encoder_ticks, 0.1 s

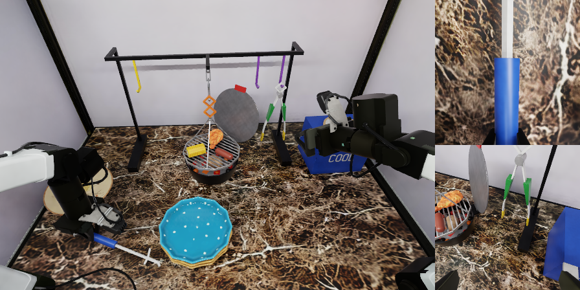R joints 27 64 51 -14 3 1, 342 -246 253, 82 33 -46, 37 -93 0, 92. L joints -13 78 49 -67 5 92, 171 342 72, -14 -5 -99, -95 28 12, 18. Camera -173 13 659, 76 -1 -65, -2 -100 -2
2353,2779,2629,1891,2084,2063,92,1895,2937,2600,1288,2104,3095,18

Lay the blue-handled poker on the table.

2353,2779,2629,1891,2084,2063,92,1889,2987,2541,1362,2106,3100,11
